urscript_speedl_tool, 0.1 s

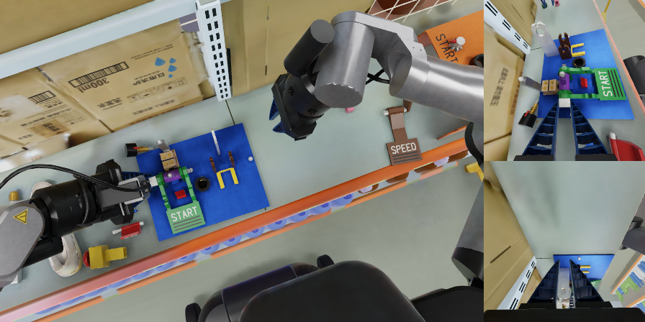R 66 761 224, -26 96 -4, 28 4 -96, 19. L -192 800 106, 62 70 35, 30 20 -93, 20. Camera 846, 0 98 19, 100 0 0

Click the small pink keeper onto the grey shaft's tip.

speedl(in_tool([0.327, -0.040, 0.001, -0.05, 0.03, 0.12]), a=5) # right
rq_move(207) # right
speedl(in_tool([0.000, 0.000, 0.000, 0.00, 0.00, 0.00]), a=5) # left
rq_move(255) # left
